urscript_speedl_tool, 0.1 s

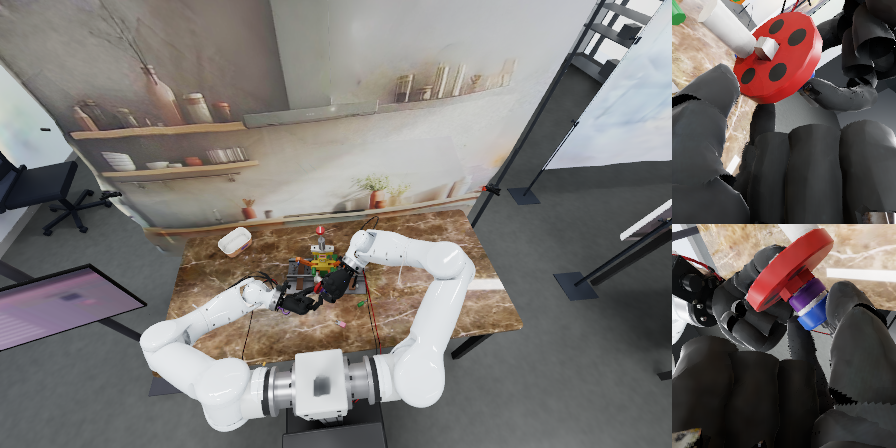R -54 986 452, -18 98 -3, 72 16 67, 24, tips 10 -124 207, 16 -160 190, -24 -127 100, -12 -128 91, 9 -120 81. L -96 1022 461, 71 17 68, 68 5 -73, 24, tips -23 127 202, -12 153 193, -28 125 101, -16 123 93, 2 118 87. Camera 1262, -2 79 62, 100 2 0

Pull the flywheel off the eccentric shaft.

speedl(in_tool([0.000, 0.000, 0.000, 0.00, 0.00, 0.00]), a=5) # right
rq_move(255) # right
set_thumb([0.000, 0.000, 0.000]) # right
set_index([0.000, 0.000, 0.000]) # right
set_middle([0.000, 0.000, 0.000]) # right
set_ring([0.000, 0.000, 0.000]) # right
set_little([0.000, 0.000, 0.000]) # right
speedl(in_tool([0.002, -0.001, 0.023, 0.01, 0.00, -0.13]), a=5) # left
rq_move(187) # left
set_thumb([0.000, 0.000, 0.000]) # left
set_index([0.000, 0.000, 0.000]) # left
set_middle([0.000, 0.000, 0.000]) # left
set_ring([0.000, 0.000, 0.000]) # left
set_little([0.000, 0.000, 0.000]) # left
